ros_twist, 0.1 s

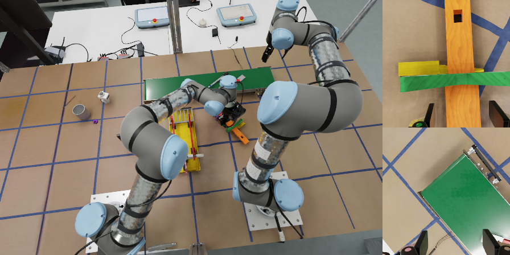R 689 -485 240, 12 -10 -99, -76 63 -15, 66. L 429 -262 17, -22 -13 -97, -49 87 -1, 66. Camera -36 -11 1019, 42 -3 -91, -11 -99 -2

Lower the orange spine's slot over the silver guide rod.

right_twist: {linear: {x: 0.000, y: 0.000, z: 0.000}, angular: {x: 0.00, y: 0.00, z: 0.00}}
right_gripper: {position: 0.066}
left_twist: {linear: {x: 0.000, y: 0.000, z: 0.000}, angular: {x: 0.00, y: 0.00, z: 0.00}}
left_gripper: {position: 0.062}
